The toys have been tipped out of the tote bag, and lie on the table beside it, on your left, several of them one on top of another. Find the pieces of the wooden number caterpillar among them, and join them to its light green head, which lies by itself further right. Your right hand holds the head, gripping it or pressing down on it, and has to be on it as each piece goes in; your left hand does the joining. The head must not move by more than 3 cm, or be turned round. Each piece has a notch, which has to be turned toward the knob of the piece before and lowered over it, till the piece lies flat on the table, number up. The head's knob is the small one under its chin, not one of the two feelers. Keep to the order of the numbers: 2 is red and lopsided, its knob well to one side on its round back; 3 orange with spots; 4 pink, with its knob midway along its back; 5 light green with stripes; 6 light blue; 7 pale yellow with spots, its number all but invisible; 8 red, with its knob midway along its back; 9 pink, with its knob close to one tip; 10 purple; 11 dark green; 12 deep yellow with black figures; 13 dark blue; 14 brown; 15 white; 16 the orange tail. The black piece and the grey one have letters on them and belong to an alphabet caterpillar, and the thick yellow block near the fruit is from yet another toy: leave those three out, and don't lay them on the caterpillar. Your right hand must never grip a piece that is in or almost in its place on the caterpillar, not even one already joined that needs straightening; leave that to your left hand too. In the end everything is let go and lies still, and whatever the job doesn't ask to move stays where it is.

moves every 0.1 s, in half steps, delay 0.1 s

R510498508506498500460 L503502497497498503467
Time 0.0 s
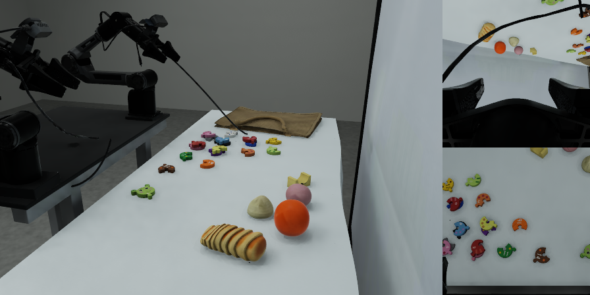C520 R422537446586551506490505599093 L458538578579554471529508595093

R518496514513494501460 L509502496494496508467
R545494536528490505460 L522508488484488519481
R568494554541484508460 L533510483474482528500
R592502581560484515460 L549518473462470537500
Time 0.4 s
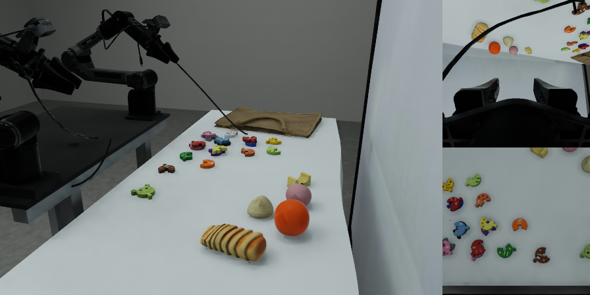C520 R427536450584552516485493599036 L460540577575560473523515596068

R603510601574486520465 L557524466456462545500
R603530609578498529481 L563536463454456552500
R598544613576506536500 L563544463454452553500
R584570606567520542500 L561554463456446553500
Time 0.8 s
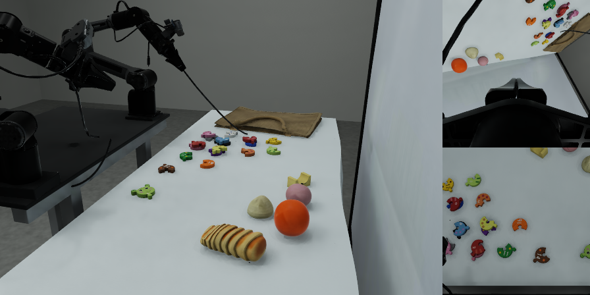C520 R443541468572553544483452586000 L469546572561574472493540591068

R573592597555528545500 L559560464460440552500
R554616581543536545500 L555570467466438550500
R540630566530542544500 L550578468470436551500
R521642540514548536500 L542586470474434550500
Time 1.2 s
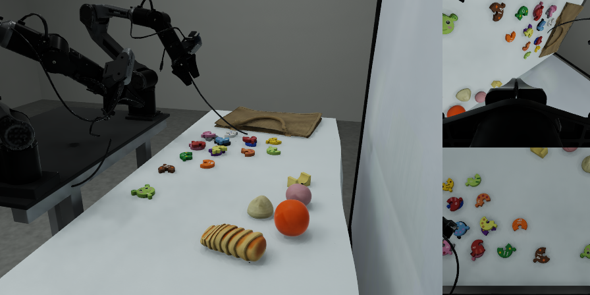C520 R453563485563562547517430570000 L479560566542588477444545569068

R507650519502552531500 L536590472476432550500
R494646487486552516500 L528596474479428547500
R487634466479550506500 L521600478483426546500
R487604450471540491500 L512604482489424544500
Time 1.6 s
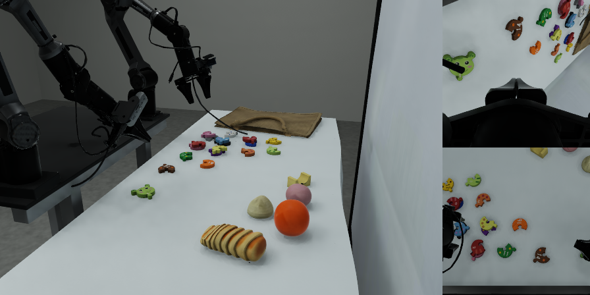C520 R451585485564572527541438567000 L482575564525595482414531542068

R487578441471534483500 L505606486493424543500
R492554444472524479500 L497600490498430538500
R496540447475516478500 L494590493500438531500
R499536459483510482500 L492572494502448522500
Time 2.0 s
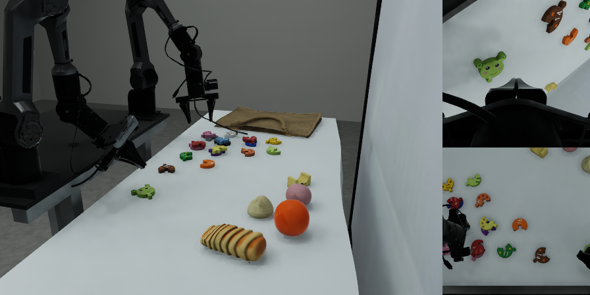C520 R449597478573568507546445569000 L481592563508599488400508504068

R501538471488506485500 L493560496503456518500
R499536482494504491500 L493542498502468514500
R499532490497500495500 L495528497503478510500
R501520496 L499514496501488504500
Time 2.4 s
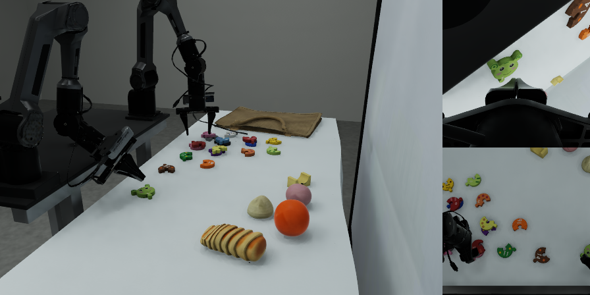C520 R449603474576565500546446570000 L479600563501600492401499485068

R502508499 L503506495500494500500
L505502495
L503502495
L503502495
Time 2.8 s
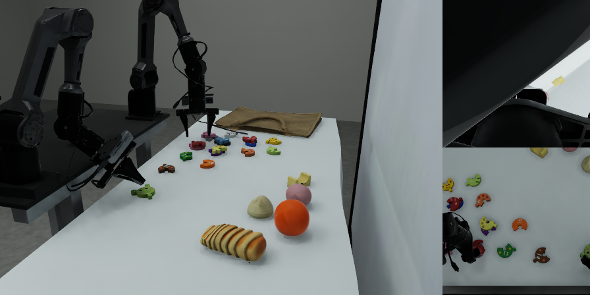C520 R449604474576564501545445570000 L479601563501600492402499482068

L503502497
hold
hold
hold
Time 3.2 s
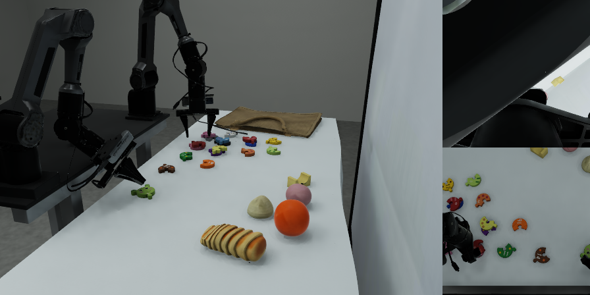C520 R449604474577564501545445571000 L479601563501600492402499482068

hold
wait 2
L498500499502510501500
L496502499505520503500
L495502497511536503500
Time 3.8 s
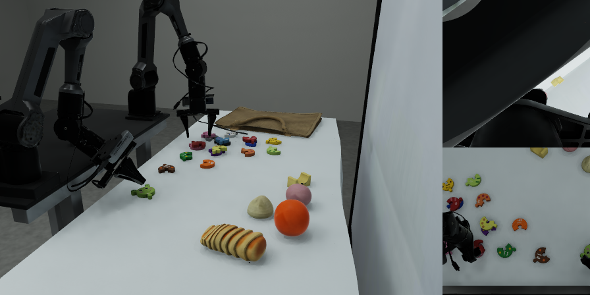C520 R449604474577564501544445571000 L480601562501600492401500485068

L493502498515548502500
L489502499516544504500
L488502503513536503500
L492510500507522504500
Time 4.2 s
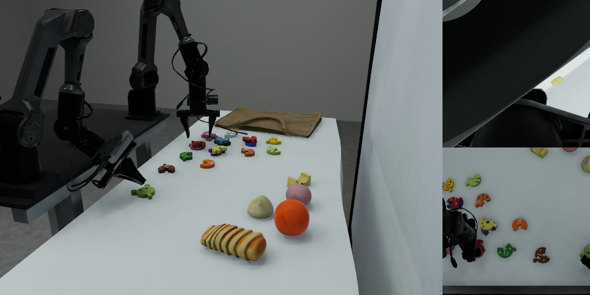C520 R449604474577564501544445571000 L480601561501600498400501507068

L498518499505510503500
L499518498
L501514496
L501508498
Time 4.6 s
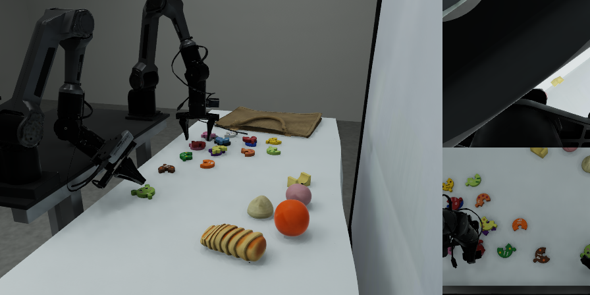C520 R449604474577564501544445571000 L479604561498600501401498512068

hold
hold
hold
hold
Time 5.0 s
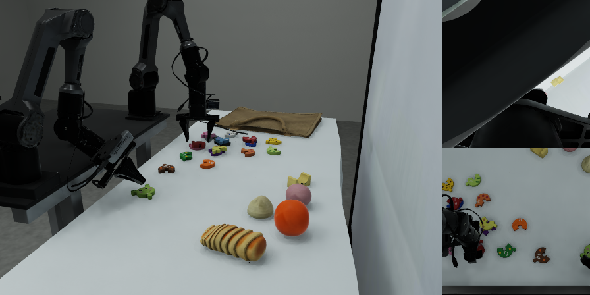C520 R449604474577564501544445571000 L479604560499600501401499512068

L502506499500502500494
L503512497500502500494
L503518497
L501520498
L502516499
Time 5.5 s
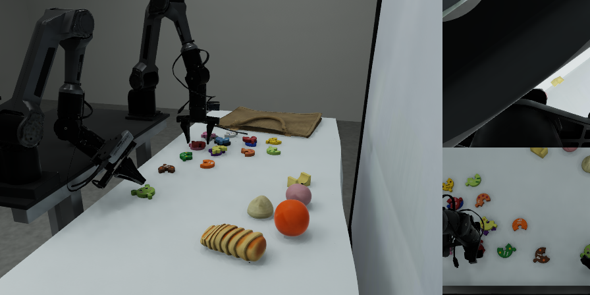C520 R449604474577564501544445571000 L480607560499600501401499513062

L500512500
L499506502500500500460
L499504502500500500460
L497502503500500500460
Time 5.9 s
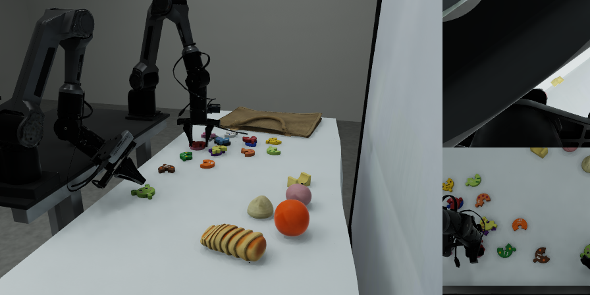C520 R449604474577564501544445571000 L480608560499600500401499513048

L497502503501500502460
L497502503501500502460
R501504496498498501500 L495484503
R500506492 L497468503
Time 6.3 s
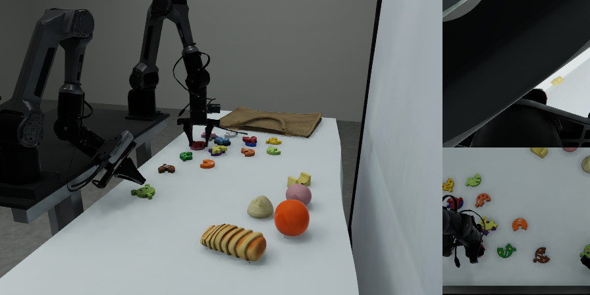C520 R449604475577564501544446571000 L480608560499600500401499513048

R501508489 L499456490500508500490
R501510489 L501450479501516502490
R502512491 L509462446501536502490
R503514495 L512476420501552502490
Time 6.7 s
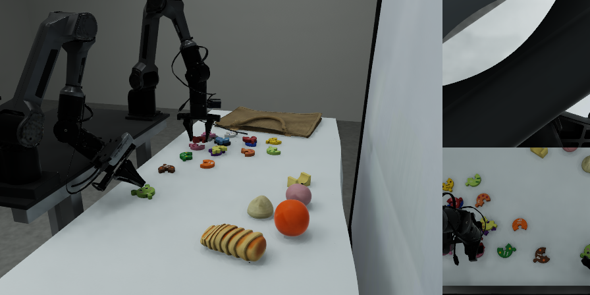C520 R449606474577564502543446572000 L481602557500600501402499521048

R501512496 L519486383500568500490
R501512498 L520492362501578502490
R504510499 L522492347502584501490
R504510501 L523492343502586501490
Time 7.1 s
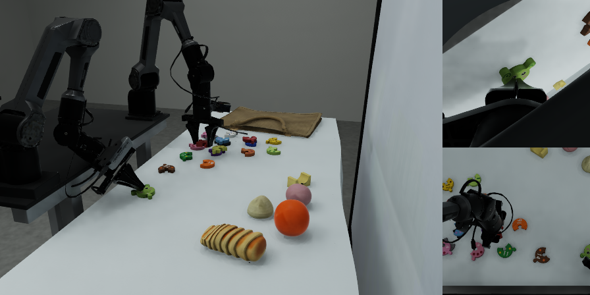C520 R449608473577564502543447573000 L487601531501600500423501564048

R505508503 L518492350502586501490
R505510505 L517492361502584501490
R503510503 L514498387503574503490
R503512503 L511504408503564503490
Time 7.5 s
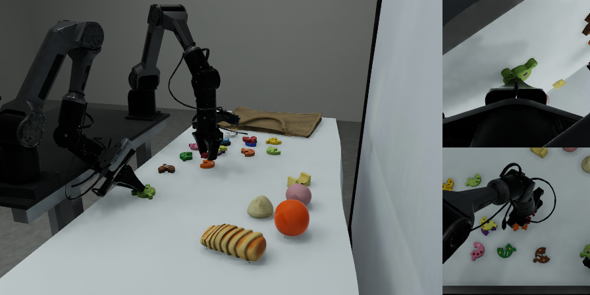C520 R449609473578563502542446573000 L491602508501600499459501591048

R501512504 L505516439503546503490
R501512504 L501522458503532503490
R499512502 L496526476502516501490
R499512502 L493528483501508502490
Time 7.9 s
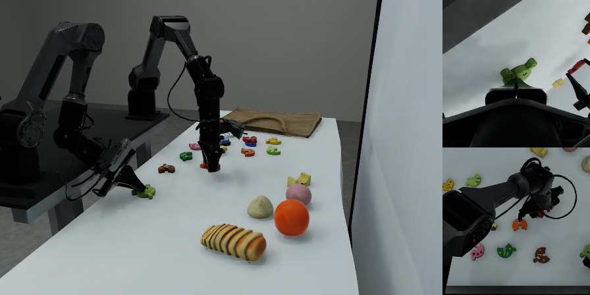C520 R450609473578562502542446573000 L492606501500600501475499597048

R499512502 L496520486
R499512502 L500512485
R499510502 L502502485
R499510502 L502494485
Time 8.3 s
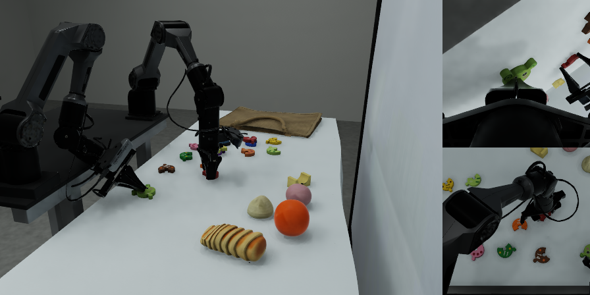C520 R450609473578562502542445572000 L491610501499600503476497597048

R496510501 L501492487
R496510501 L501492489
R496510501 L502492491
R497510503 L502492491
R496510501 L502492491
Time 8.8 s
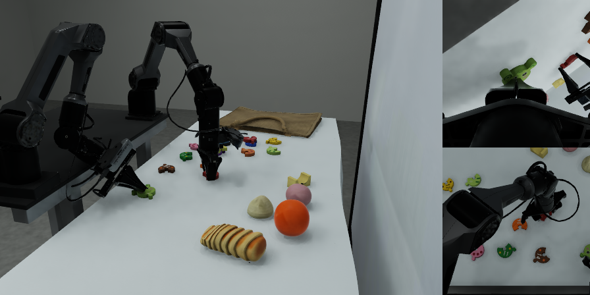C520 R450609473578562502542445572000 L491610500499600502476498597048

R496508501 L500494494
R498508499 L501494496
R498508501 L499496498
R498508501 L500496500
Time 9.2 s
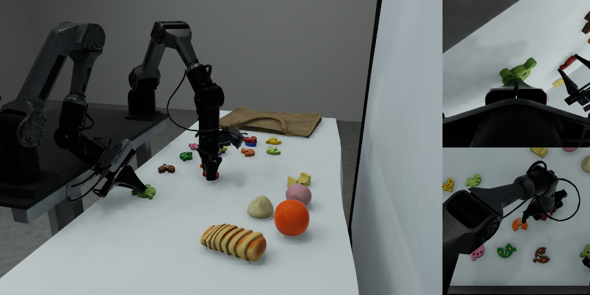C520 R450609473578562502542445572000 L491610500499600501476499597048

R496508499
R496508499
R496508499
R496508501
R496508501
R496508501
R496508501
R496508501
R496508501 L500506500
R496508501 L500510500
R496508499 L499512502
R496508499 L499514502
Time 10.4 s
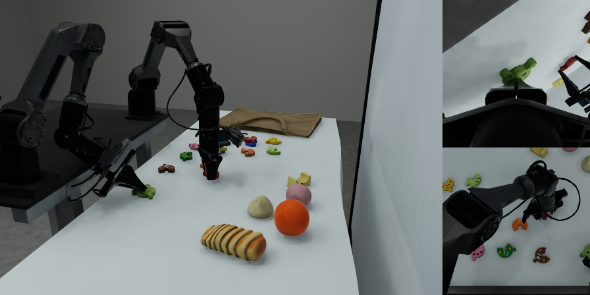C520 R450609473578562502542445572000 L492609499500600500476500597048

R496508499 L497512503502500501514
R496508501 L497512505502500501512
R496508501 L497512505502500501509
R496508501 L497512505
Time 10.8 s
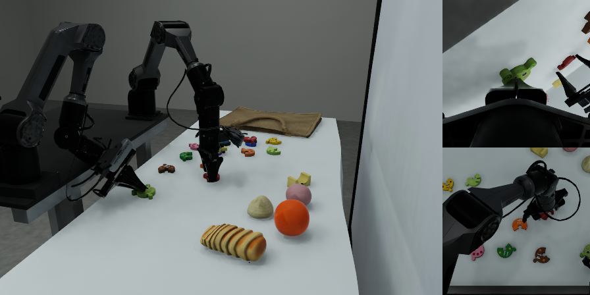C520 R450609473578562502542445572000 L492609499500600500476501597059

R496508501 L496512507
R496508501 L497510505
R496508501 L497492505
R496508501 L499474502
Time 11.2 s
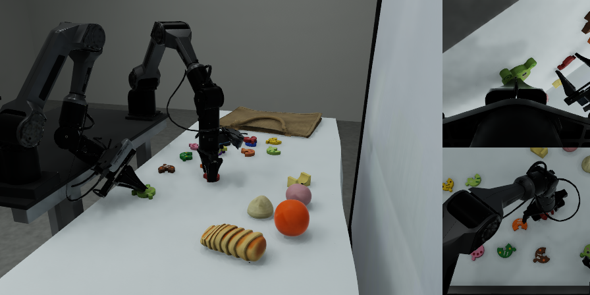C520 R450609473578562502542445572000 L492610499500600500476500597059

R496508499 L499470504501488502500
R496508499 L499468504500476500500
R496508499 L500468506501456502500
R496508501 L501470510501440502500
